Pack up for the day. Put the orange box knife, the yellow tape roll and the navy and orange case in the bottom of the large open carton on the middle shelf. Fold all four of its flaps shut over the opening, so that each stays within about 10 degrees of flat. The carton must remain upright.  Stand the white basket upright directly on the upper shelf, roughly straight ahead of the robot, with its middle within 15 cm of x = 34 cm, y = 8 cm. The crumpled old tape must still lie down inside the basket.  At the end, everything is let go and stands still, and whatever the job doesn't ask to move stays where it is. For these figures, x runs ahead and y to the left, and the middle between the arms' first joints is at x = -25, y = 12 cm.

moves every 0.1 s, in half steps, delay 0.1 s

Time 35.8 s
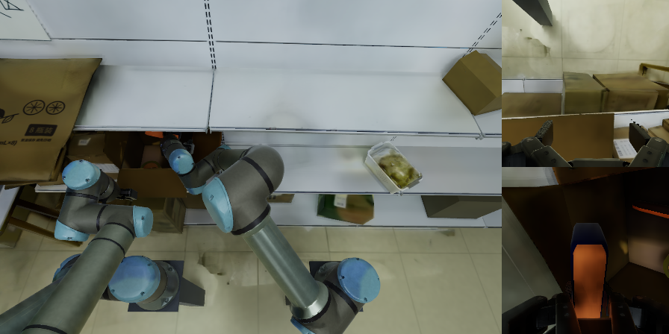C559 R413736430455553572476570433035 L391725351485597520401485497088

R419626521445518498490
R437618523442524501490
R446610522444526504490
R463594520443528507490
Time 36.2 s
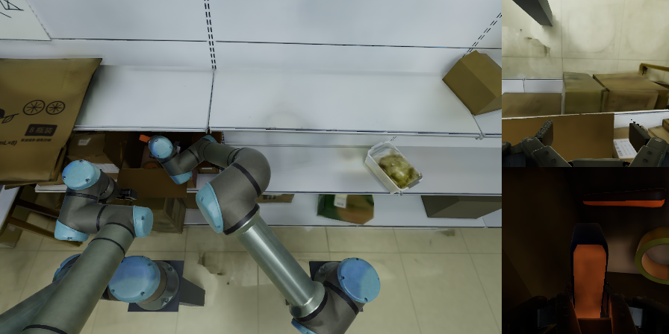C559 R399758434463576554467544416035 L391725351485597520401485497088

R471582520445528508490
R478566515445530508490
R481560512447530508490
R490552510464522506490
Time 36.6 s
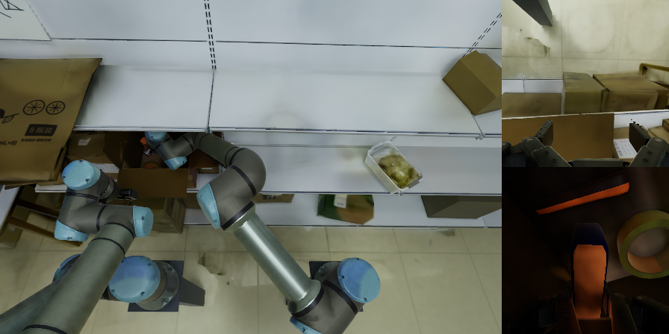C559 R394773437467589531450511414035 L391725351485597520401485497088

R494548507483512504490
R497546505
R497542505
R497526505
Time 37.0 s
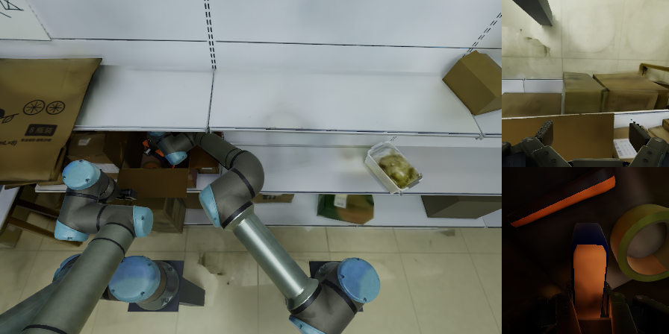C559 R392781438467591523444500417035 L391725351485597520401485497088

R499510504
R500500502500500500517
R500502502500500500517
R500502502500500500517
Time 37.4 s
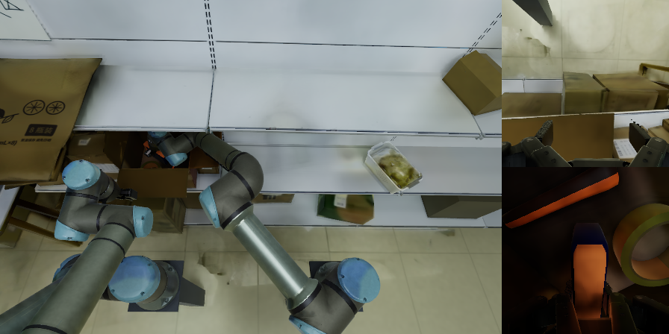C559 R392784438467591523444500417037 L391725351485597520401485497088

R500502502500500500513
R502500500
hold
R504474499
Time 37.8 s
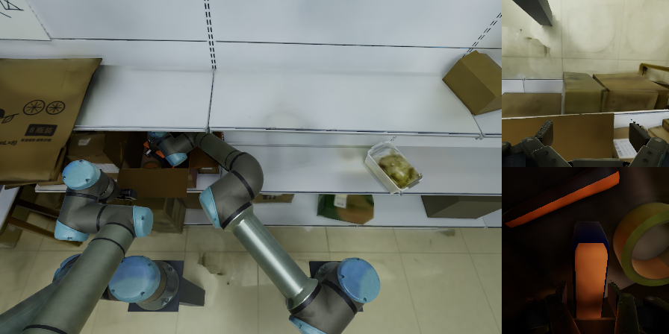C559 R392784438467592523444500417051 L391725351485597520401485497088

R502442498
R520426501520498494500
R538434505538496488500
R560428508555498484500
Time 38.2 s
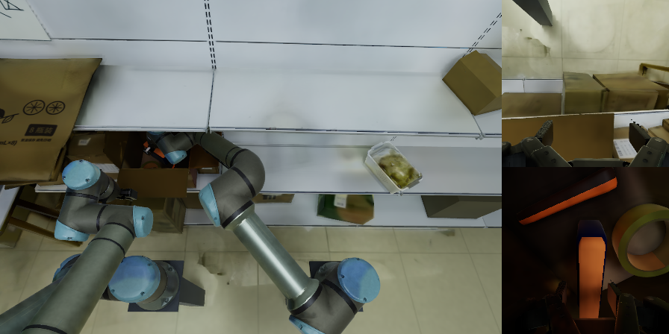C559 R395776439468591528444506417051 L391725351485597520401485497088

R569418505556500486500
R586406499555504492500 L509504533508500500500
R595400495552506496500 L517508568516502500500
R607398492542512505500 L525512604525502498500
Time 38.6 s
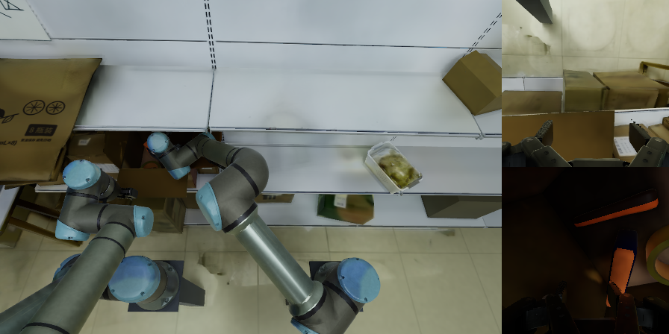C559 R408761439475578558445538425051 L392725354485596523401485496088

R611400490536514512500 L529514615527504498500
R621406491526514520500 L531514624530504496500
R629410493524512522500 L534514623529504498500
R637422492515512522500 L531510624531504497500
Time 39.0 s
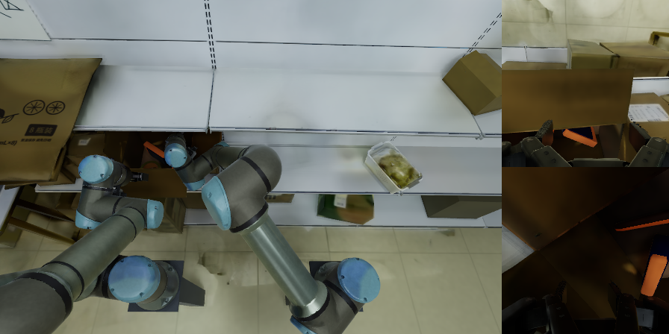C559 R429744438475561575436548440051 L397727375487591540401487496088

R640432491512510521500 L535508625531504497500
R646448490508510518500 L535506627533504497500
R650458489507508516500 L537506627533502497500
R655474488502508511500 L536504631538502496500
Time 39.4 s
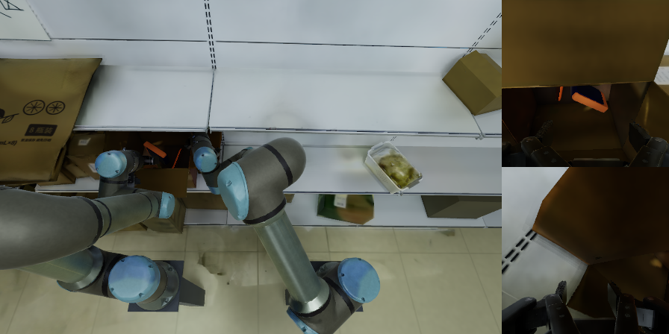C559 R455733436473552581427544448051 L403728398490581558401490496088

R654480490498508508500 L537502636540504495500
R655494488496508501500 L539498636542504495500
R655502488494506499500 L539496634540504495500
R655512486491504494500 L538492632540502495500
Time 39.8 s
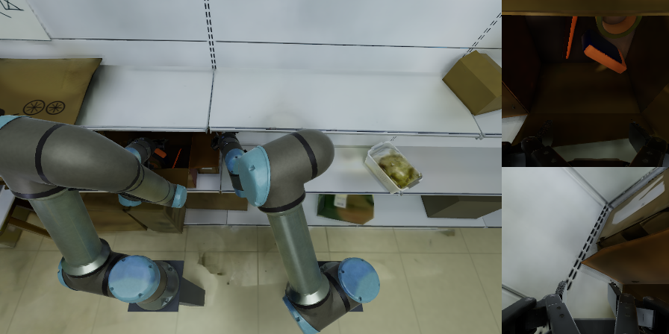C559 R483731434475552582423540451051 L410728422493564577400494496088

R653518486491504494500 L538488632538502494500
R653524484489506493500 L538486632536502494500
R653526484487506493500 L538484630534504495500
R653528484485506493493 L526504613517502496500
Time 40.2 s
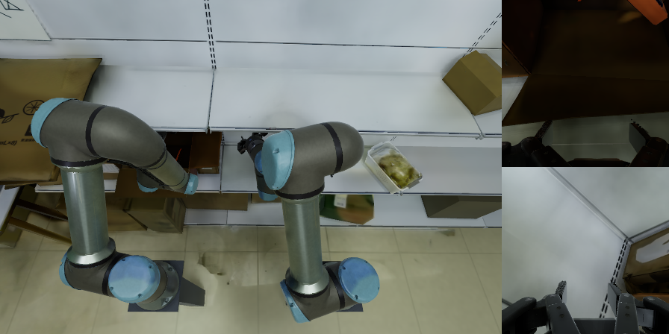C559 R511735431480558579423540451051 L416726446496544590400499496088

R652530483485506493493 L518524592500502498500
R652532481485508494489 L506546536482500498500
R652532481485508494500 L502552492475500501500
R652532481484508496493 L499554449475500501500
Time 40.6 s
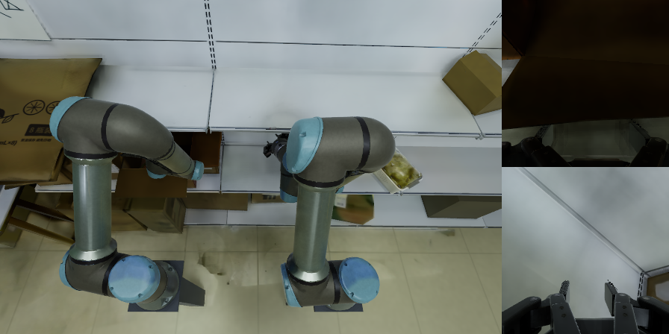C559 R538740428486566574422539450043 L419731460497545589400500497088

R652532481484508496500 L500548436480500499500
R652530479484510498493 L501556434482502498500
R650530479486510499500 L499564440480500497500
R650528479486510499493 L499568459482500500500
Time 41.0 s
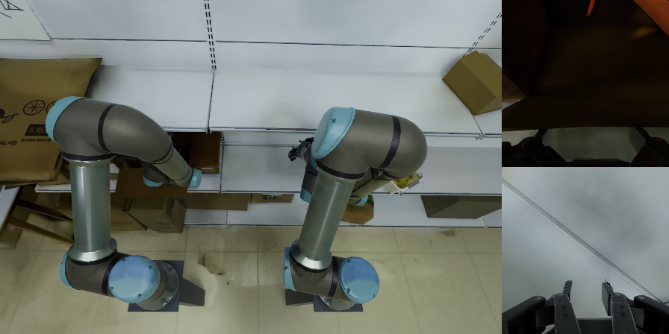C559 R566746425491574567420535451036 L419740449498556583400500497088

R652528481486510499500 L497570469484500500500
R652526481486510499493 L498542481490500500500
R652528479487510501500 L498520483492500498500
R652526479487510501493 L521486470494486499500
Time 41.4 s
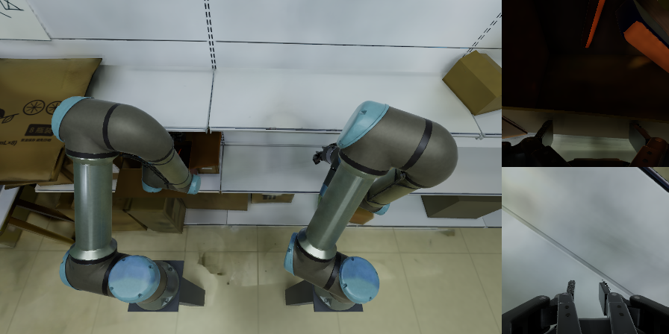C559 R594751421496579561417531453029 L419750443498564577400500497088

R652526479487510501500 L544468459496474499500
R654524480487510501494 L575462441498462502500
R652524479489508502500 L582470437499458504500
R653524477489508502500 L593476433503460507500
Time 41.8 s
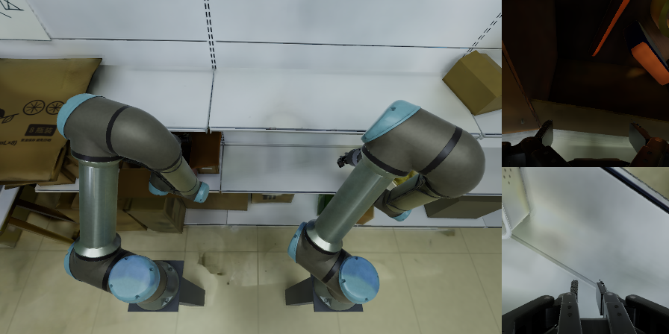C559 R622756417499584554414527456022 L427746435485566574402500480088

R651524477489506502500 L591474435506464510500
R649524477489506502500 L590476438510472510500
R647524478489504502500 L590474440511476513500
R628520480491504502500 L589476444515482514500
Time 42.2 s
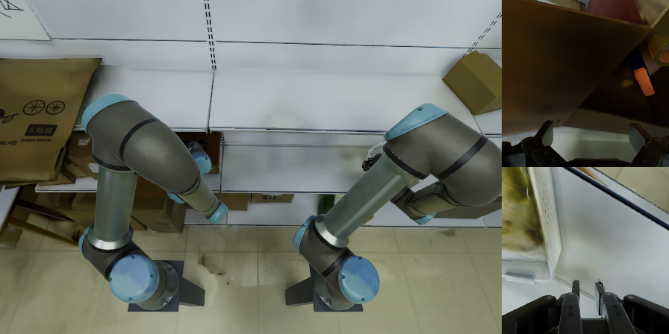C559 R649760413500587549412523458020 L443742424465561571409495460088

R611516482491502502500 L591476445517484514500
R583512486494502501500 L588484448516490512500
R566510488 L585488450513494513500
R535506492 L574502453507498514500
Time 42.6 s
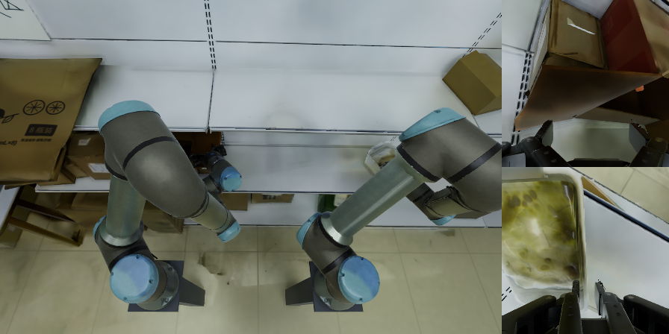C559 R668763411500589545412521458020 L459739414454551572413491451088

R515504495 L564512455504498517500
L545526455497496520500
L537530455493494521500
L519538451488488524500
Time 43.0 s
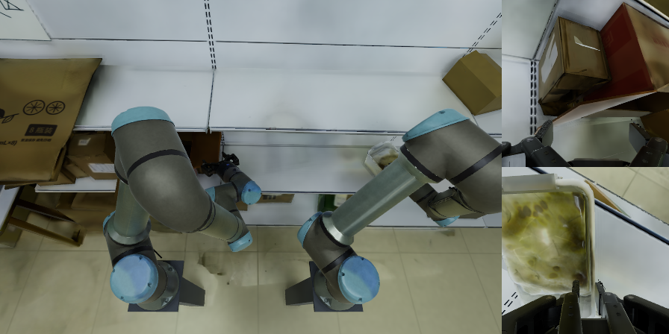C559 R671764410500590544411521458020 L469741405447544572416482449088

L508542448486484524500
L488540452488478524500
L479536458491478521500
L462524495495486513500
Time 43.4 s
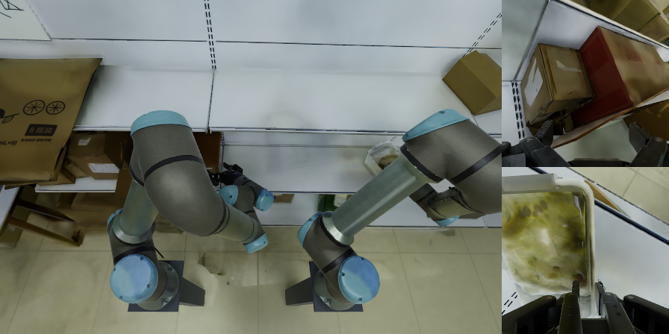C559 R671764410500590544411521458020 L470748397433541562426466442088

L453518528499494506500
L449494544498500500500
L457478537
L460432522497506497500
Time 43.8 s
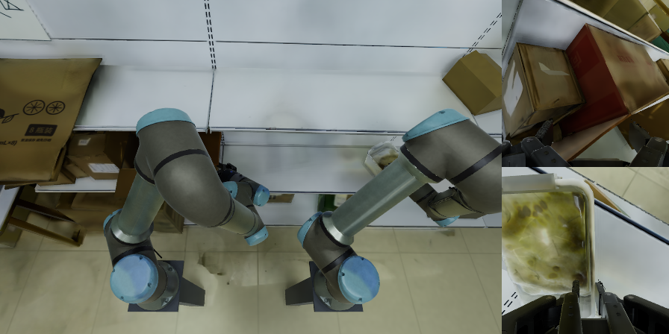C559 R671764410500590544411521458020 L462750400429539559430462440088

L460402513495508495500
L441388505494512492500
L424398507492512490500
L402424506492512492500
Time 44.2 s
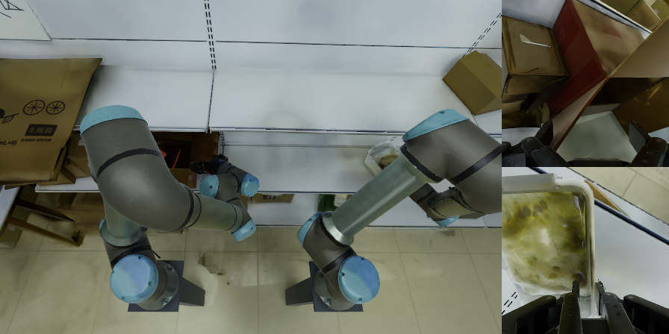C559 R671764410500590544411521458020 L453734403434543561425463445088

L394440505492512492500
L395472501494510492500
L403486501494510492500
L416508499494508492500
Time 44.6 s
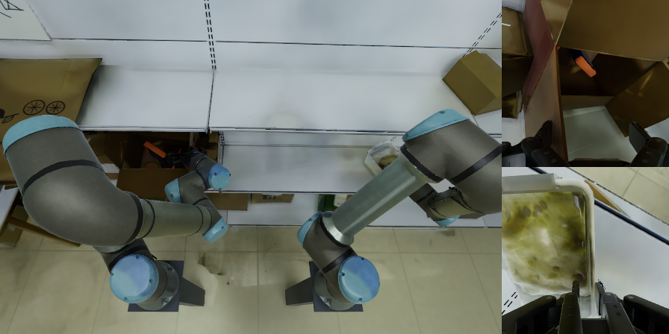C559 R671764410500590544411521458020 L435725403441550563420465452088

L422514501493508494500
L428528500493508494500
L433534499493508494500
L439548498494508492500
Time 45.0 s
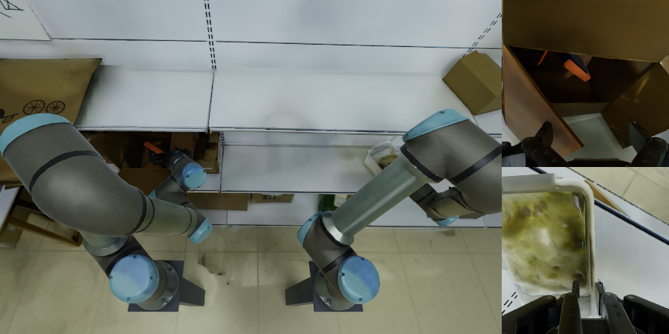C559 R671764410500590544411521458020 L421727404446555564416466458088

L443554499494508492500
L449568499494508492500
L453574498493508494500
L467572499493506494500
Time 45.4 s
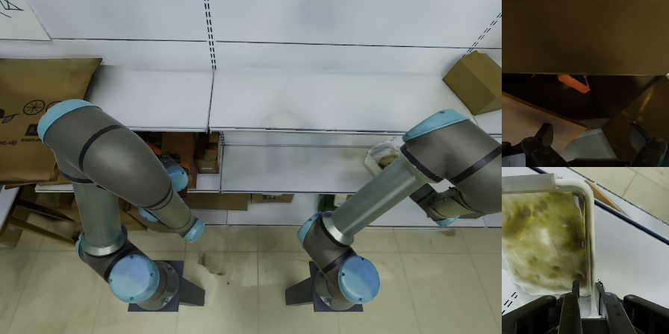C559 R671764410500590544411521458020 L411738404452560565412469463088

L478564499493506494500
L491518494497504495500
L497482487
L500468490
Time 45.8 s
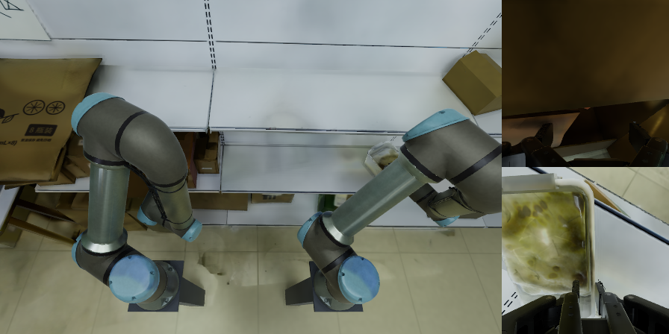C559 R671764410500590544411521458020 L407746403456563564410471467088

L501486496
hold
hold
R500502500498500502500
R498504500496500501500
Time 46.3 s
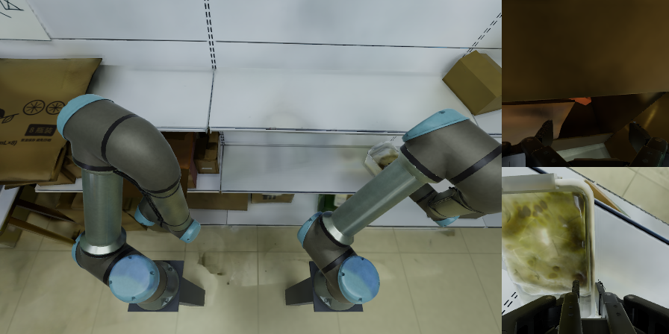C559 R671764410500590544411520458020 L407743402456563564410471467088

R498506500
R498506502496500499500
R498506502496500499500
R498504502494500499500
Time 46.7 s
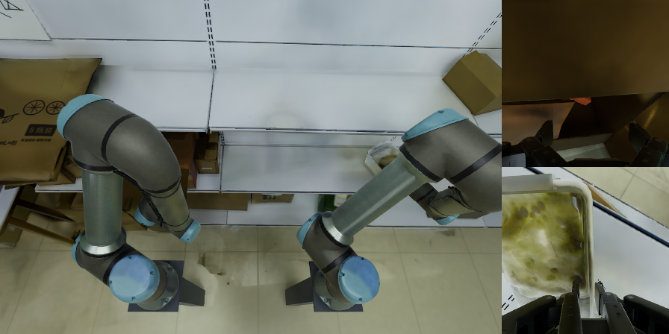C559 R671765410500591542411519458020 L407743402456563564410471467088

R498506500
R500506500496500501500
R500504500
R498504500496500501500
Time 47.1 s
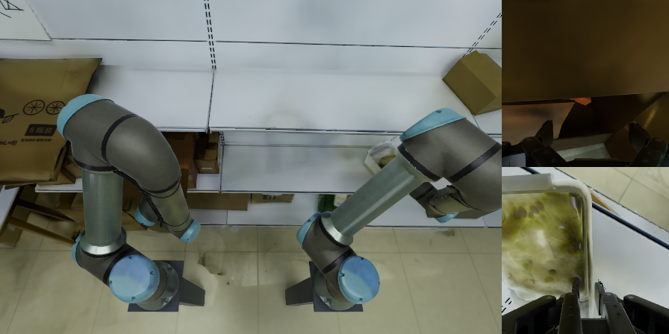C559 R671766410500592540411518457020 L407743402456563564410471467088

R498504500496500499500
R498506500494500499500
R498506500
R498506502496502501500
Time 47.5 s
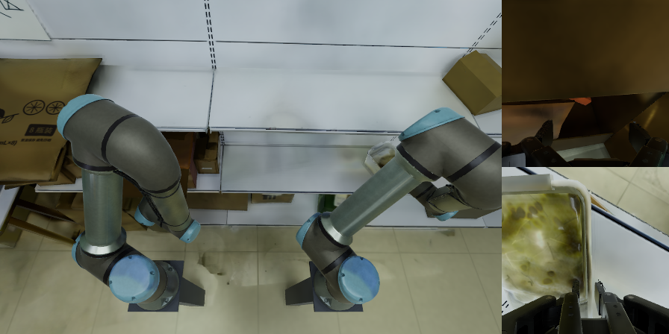C559 R670766410500593537412517457020 L407743402456563564410471467088

R498506502496502501500
R498506500
R498506500496500499500
R498504500
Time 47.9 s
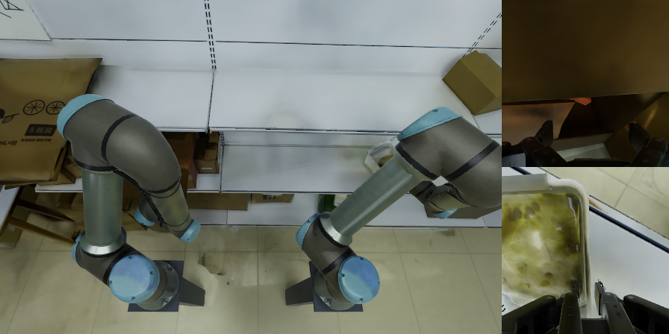C559 R670767410500594535411516457020 L407743402456563564410471467088

R498504500496500499500
R498504500
R498506500
R500506500498500502500
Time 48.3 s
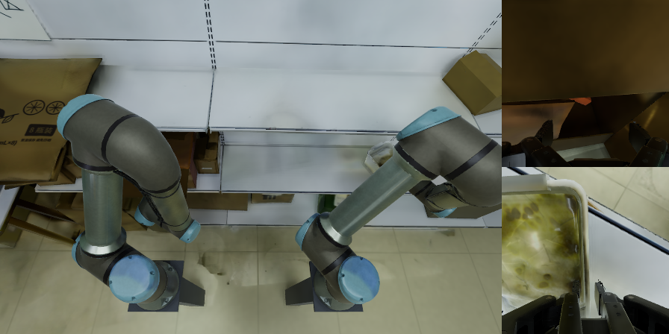C559 R670768410500594533411515457020 L407743402456563564410471467088

R500506500
R500506500496500499500
R498506500
R500506500
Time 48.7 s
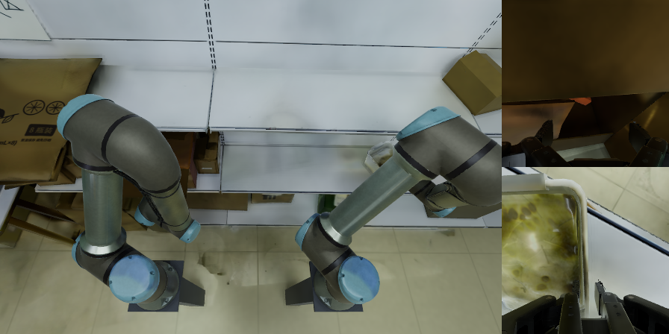C559 R670769410500595532411514456020 L407743402456563564410471467088

hold
R500504502
R500504502
R500504502
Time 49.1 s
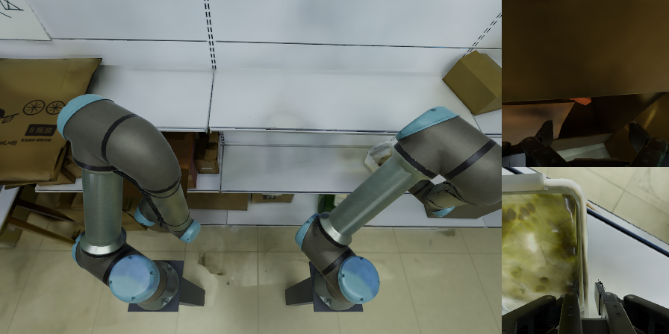C559 R670770410500595532411515456020 L407743402456563564410471467088

R500504500
R500504500
R500506500
R500506500
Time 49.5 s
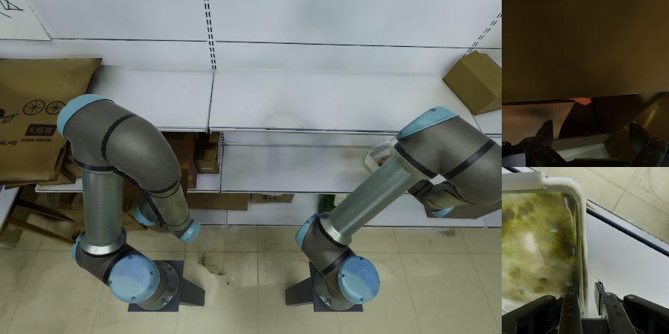C559 R670771410500595532411515456020 L407743402456563564410471467088

R500506500
R500506500
R500506500
R500506500
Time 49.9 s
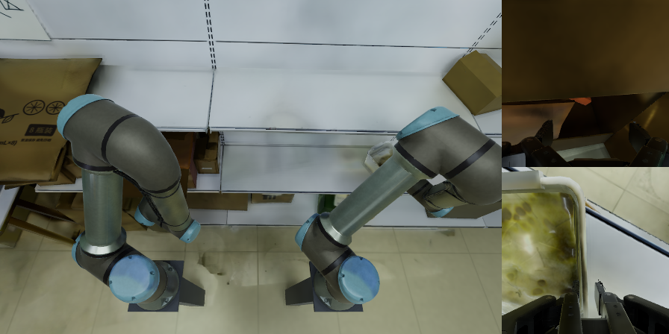C559 R670772410500595532411515456020 L407743402456563564410471467088

R502504500
hold
R502502500
R500504500
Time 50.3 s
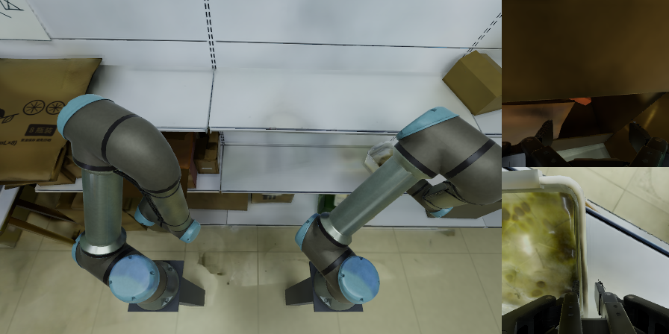C559 R670773410500595532411515456020 L407743402456563564410471467088

R500506500
R500506500
R500504500
R500504500
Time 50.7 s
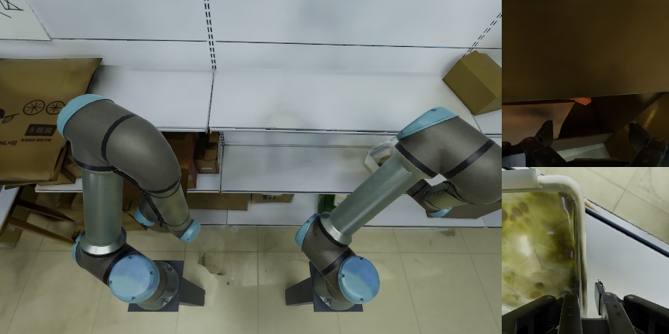C559 R670774410500595532411515456020 L407743402456563564410471467088

R500504500
R500506500
R500506500
hold
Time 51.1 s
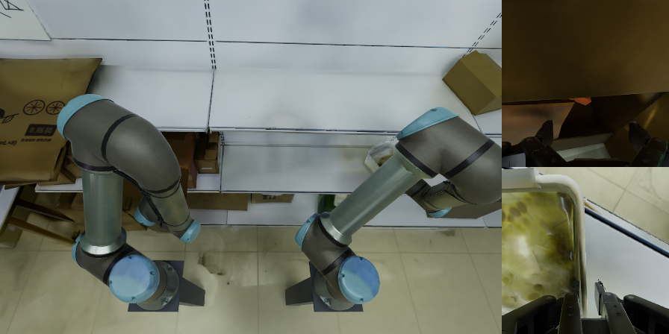C559 R670775410500595532411515456020 L407743402456563564410471467088

R502502500
R502502500
R502504500
R500506500
R500504500
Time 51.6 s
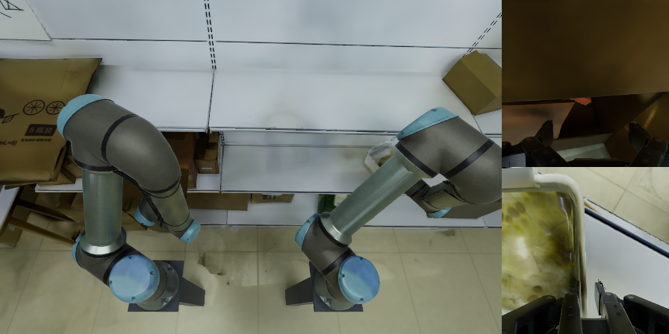C559 R670775410500595532411515456020 L407743402456563564410471467088

R500504500
R500504500
R500506500
R500506500
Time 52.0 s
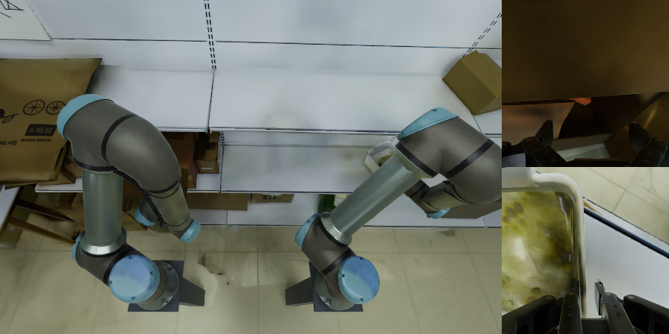C559 R670776410500595532411515456020 L407743402456563564410471467088

R500506500
R500504500
R500504500
R502504500
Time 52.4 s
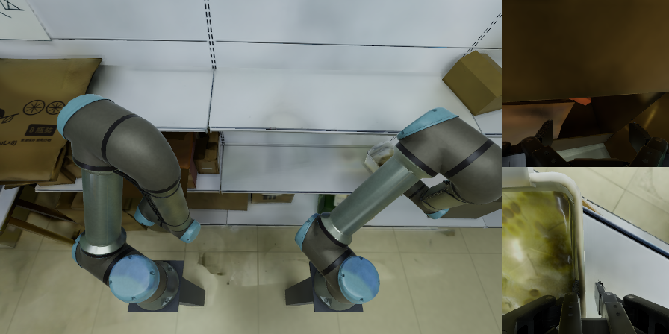C559 R670777410500595532411515456020 L407743402456563564410471467088

R502506500
R502506500
R500506500
R500506500
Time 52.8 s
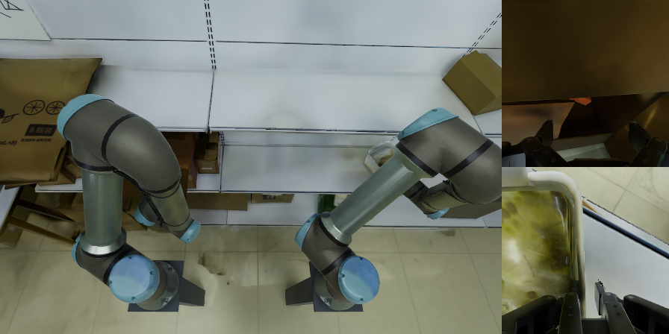C559 R670778410500595532411515456020 L407743402456563564410471467088

hold
hold
R500504500
R500506500
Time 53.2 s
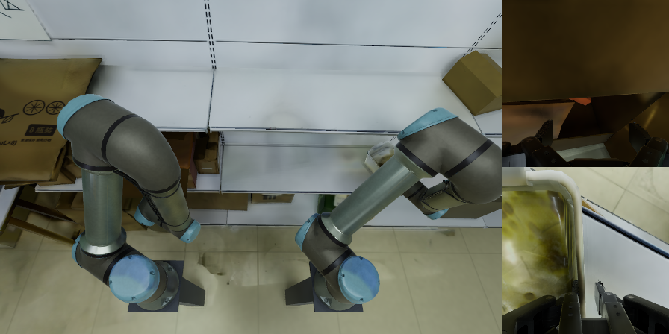C559 R670779410500595532411515456020 L407743402456563564410471467088

R500506500
R500506500
hold
hold
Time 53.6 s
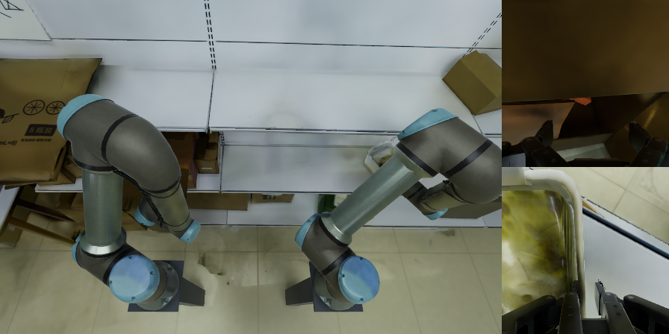C559 R670780410500595532411515456020 L407743402456563564410471467088

hold
hold
hold
R505500503498500502479
R509498504498500502479
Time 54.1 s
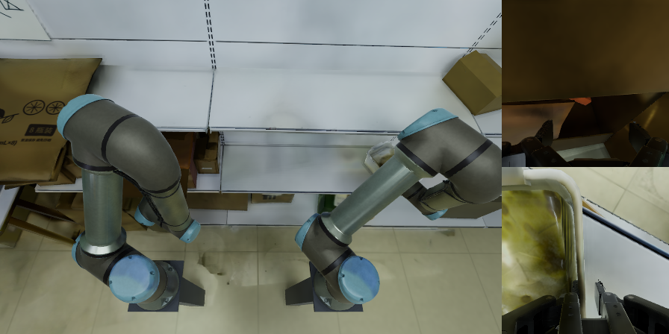C559 R670780410500595532411515456020 L407743402456563564410471467088

R507498504500500502480
R502500500500500500495
R500500500500500500495
R500502500500500500495
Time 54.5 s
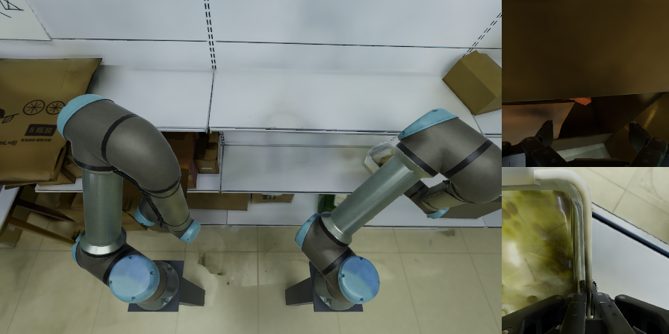C559 R671780411500595531411514456005 L407743402456563564410471467088

hold
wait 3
R498474491 L523494499500494498500
R495450485 L546488496501488496500
R480418461503510503495 L568484491501484496500
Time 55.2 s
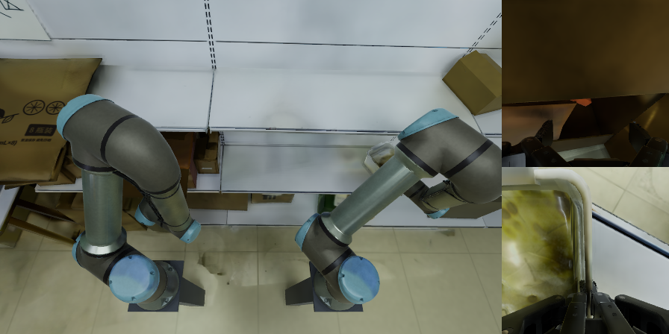C559 R671778410499595531411514456005 L409743402455563563411471466088

R466410443505518507495 L571486485500486498500
R452394423504528509495 L575490476500488500500
R449386419502528509495 L579492469502490502500
R446378414497530503495 L582498457501494504500
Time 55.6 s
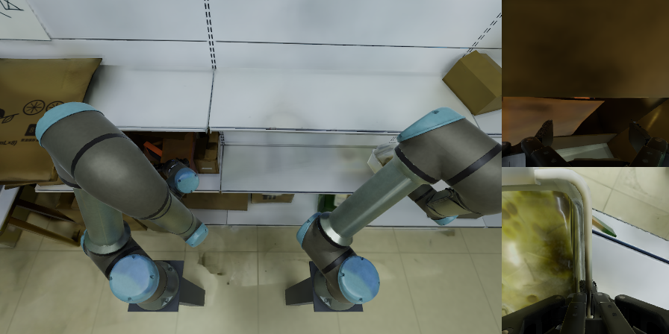C559 R664761399499595533406510467005 L422741398451564559414472458088

R448378414491530502495 L581504451501496504500
R448378414484530498495 L571520440493496511500
R449378417482528496495 L562534436488494516500
R449376419481526492495 L545546428482492525500
